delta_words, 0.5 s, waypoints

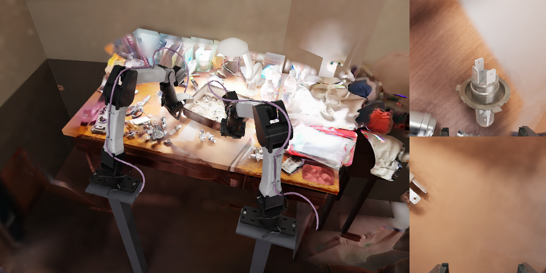R 106 950 1016, -9 92 37, 99 13 -9, 31. L -136 944 1149, 15 99 8, 51 -1 -86, 32. Camera 1038, 0 68 73, 100 0 0

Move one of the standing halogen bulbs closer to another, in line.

R left 32 down 3 away 15 tipaway 4 ccw 24 tipright 3 open 1 L away 1 tipaway 0 open 1
